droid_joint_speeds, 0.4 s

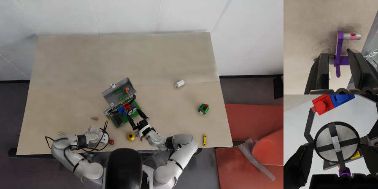R joints -74 -52 114 -22 -96 55 28, 312 5 142, 79 61 -3, -55 73 41, 63. L joints -72 73 -97 -35 6 69 -74, 171 249 21, -18 34 -92, -98 1 19, 24. Camera 26 -43 1092, 38 1 -92, 4 -100 1

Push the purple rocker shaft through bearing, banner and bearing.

[0.00, 0.00, 0.00, 0.00, 0.00, 0.00, 0.00, 0.72, -0.08, 0.00, -0.08, 0.01, -0.13, -0.01, 0.12, 0.69]
